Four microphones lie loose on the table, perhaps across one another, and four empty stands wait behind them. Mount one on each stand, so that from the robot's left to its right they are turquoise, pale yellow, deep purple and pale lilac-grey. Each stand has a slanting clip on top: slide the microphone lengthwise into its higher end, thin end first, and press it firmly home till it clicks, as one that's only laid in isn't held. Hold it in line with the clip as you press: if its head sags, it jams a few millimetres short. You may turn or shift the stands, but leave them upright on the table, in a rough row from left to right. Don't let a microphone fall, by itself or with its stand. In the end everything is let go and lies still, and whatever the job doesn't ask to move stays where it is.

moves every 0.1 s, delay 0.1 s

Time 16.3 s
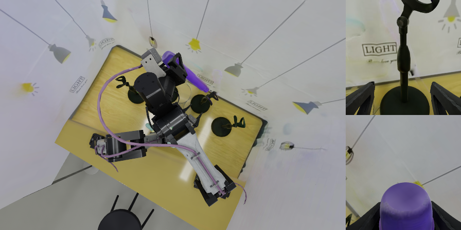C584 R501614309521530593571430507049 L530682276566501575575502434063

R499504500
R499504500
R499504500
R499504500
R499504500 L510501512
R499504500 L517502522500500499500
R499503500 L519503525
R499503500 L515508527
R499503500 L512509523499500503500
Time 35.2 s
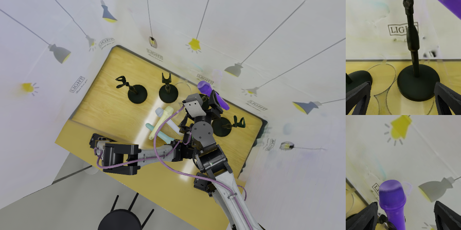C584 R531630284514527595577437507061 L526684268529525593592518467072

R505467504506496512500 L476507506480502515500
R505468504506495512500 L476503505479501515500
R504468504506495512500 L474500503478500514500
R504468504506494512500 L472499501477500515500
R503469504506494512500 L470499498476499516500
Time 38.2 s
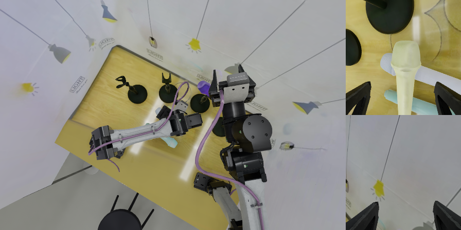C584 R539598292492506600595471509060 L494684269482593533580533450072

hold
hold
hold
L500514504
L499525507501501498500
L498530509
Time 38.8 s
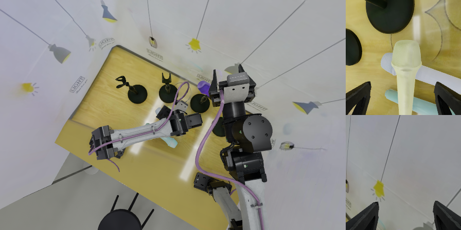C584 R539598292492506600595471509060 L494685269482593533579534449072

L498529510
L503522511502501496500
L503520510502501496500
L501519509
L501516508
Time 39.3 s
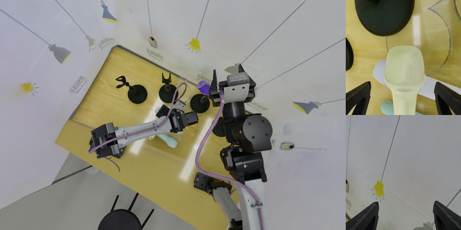C584 R539598292492506600595471509060 L492695272482593533579533448072

L500513507
L500513506
L499513506
L498514506
L497514505
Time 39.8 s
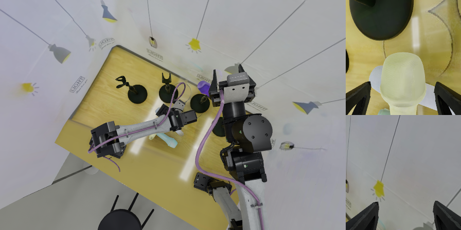C584 R539598292492506600595471509060 L492698273484593533579532448072

L497512504
L497509503
L498507503
L497507503
L497506503
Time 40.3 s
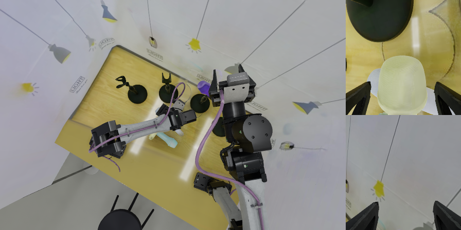C584 R539598292492506600595471509060 L492699274484593534579532448072

L497506502
L498505502
L499503502
L499501502
hold
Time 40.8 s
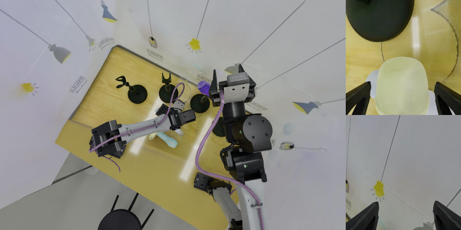C584 R539598292492506600595471509060 L492701274484593534579532448072

hold
hold
hold
hold
L500500500499500500460
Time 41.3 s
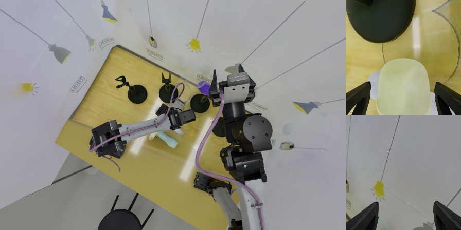C584 R539598292492506600595471509060 L491701274484593534579533449072

L500500500499500500460
L500500499500500500460
L501500499500499500460
L501500499500499500460
L501500500500500500460
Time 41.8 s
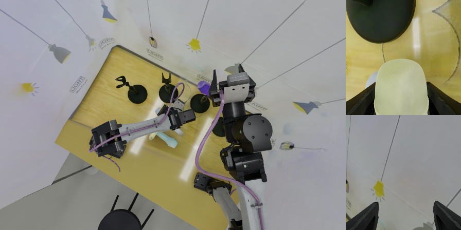C584 R539598292492506600595471509060 L491701275484593534579533449051

R498505499500499501500 L501491500
R497509499500497502500 L501482500
R495515498500495502500 L501467500
R493521497500494503500 L501454500
R495516495500495503500 L500455499
R495511492502494504500 L494451498500503499490
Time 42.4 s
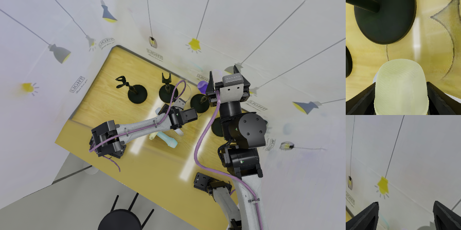C584 R536605294488509599595472514060 L493694275484593534579533449051

R495507490504493504500 L489447496501506498490
R495509489504493504500 L488443496502508496490
R492513490503492504500 L488438496504514493490
R489515490503492505500 L487438496505519491490
R492510490503494504500 L488453497505516493490
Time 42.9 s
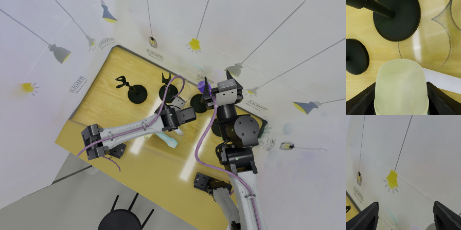C584 R534611293481507598595475520060 L490680274489593536576531442051

R490510490503494504500 L488459496506518493490
R487509489504493504500 L489464496506521493490
R483514487503492505500 L489462495507524492490
R481518487503492505500 L492456496509526488490
R477518487503491505500 L496455496509526486490
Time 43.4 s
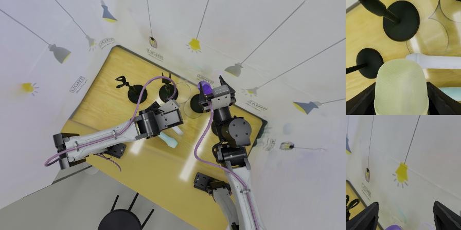C584 R531619291475506597594478526060 L483667272504591542562530428051

R477517486503492505500 L498459495509527486490
R477515486504492505500 L501462494509527487490
R476515486504492504500 L503464493509528486490
R475516486503492504500 L506464492509528486490
R475517487503492504500 L508463491510528485490
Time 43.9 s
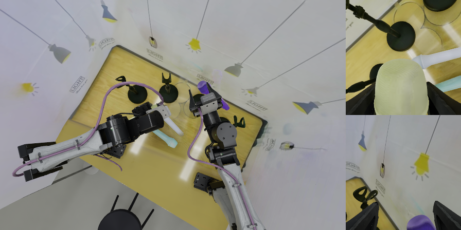C584 R522629288466504594592481534060 L479655271527585545541532415051

R475520488502493505500 L511463490510528484490
R475524489501493504500 L513464490511528484490
R476528491500493504500 L514464489511528484490
R478530492499494504500 L516463488512529483490
R481531494499494504500 L518463487512529483490
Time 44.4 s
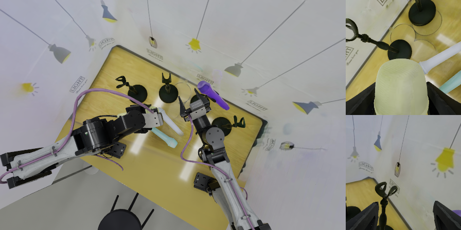C584 R513637285458501591589483542060 L478647268549577541518537409051

R481530495499494504500 L519462486513529482490
R484530498499494504500 L521462485514529481490
R485530499499493504500 L522462484514529481490
R487531500499493505500 L523462484514529481490
R488531501499493505500 L525461483515530480490
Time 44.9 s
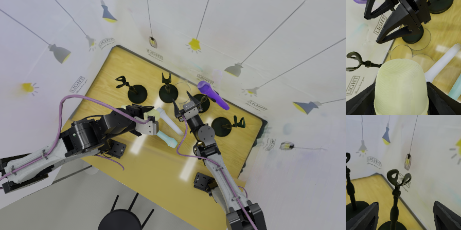C584 R507649286453502588587487547060 L481642265567567532496546411051

R490531502499493505500 L525461482515530479490
R493530502500493505500 L524461481515530479490
R495530502500493505500 L523459481516530478490
R497530502499493504500 L523459480516530478490
R500530503499494504500 L522460479517530478490
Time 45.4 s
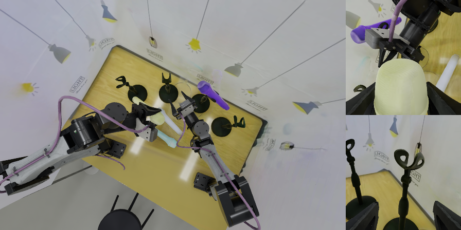C584 R503662289446502584584492554060 L487638262581556516477556421051

R500529503499494504500 L522461479517530478490
R500520501500495504500 L517467482513523481490
R500517501500495504500 L516470484512522483490
R500512501501495504500 L514471484512521483490
R501513502501496504500 L513472485512520483490
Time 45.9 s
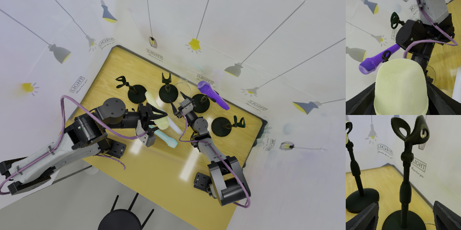C584 R502672291441501581581496559060 L492634259590544500467568434051

R501511501500497503500 L510473487510516485490
R501509500500497502500 L508474487509515486490
R501506500500497502500 L507475488509514486490
R502508501500497502500 L507476489508513487490
R502512501498498502500 L507477489508513487490
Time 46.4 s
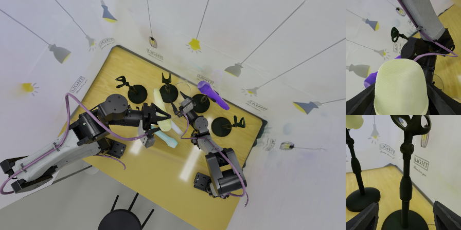C584 R502676292438499579579497561060 L495632257592537490464575445051

R502513500498498502500 L506478489508513487490
R501513500498498502500 L505478490508513487490
R502511500 L504478490507511488490
R502508499 L503479490506509489490
R502505498 L502480490505508490490
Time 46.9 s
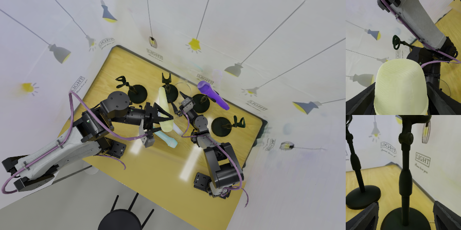C584 R502680293437499578578499563060 L497631257593534485463578450051

R502503498 L501480491505507491490
R502504498 L501481491504506492490
R502505498 L501482492504506492490
R502505499 L501483493504505492490
R502505499 L500486495503503494490
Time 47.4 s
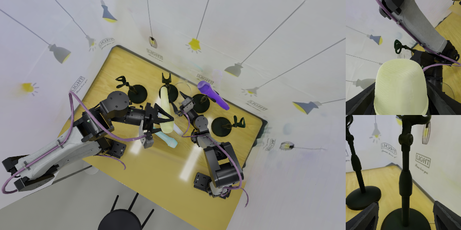C584 R502679293437498578578499563060 L498629255593531481464580453051

R501505498 L500490497502502496490
R501504498 L499494498
R500504498 L498496498
R500503499 L498497499
R500502499 L499498500
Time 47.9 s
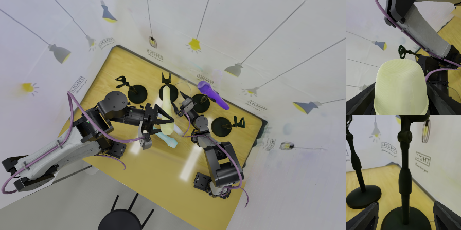C584 R503680293437499578578500563060 L498626254594527479466583455051

hold
hold
hold
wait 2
R490501511 L501502502
R482502520 L502503504501500500490
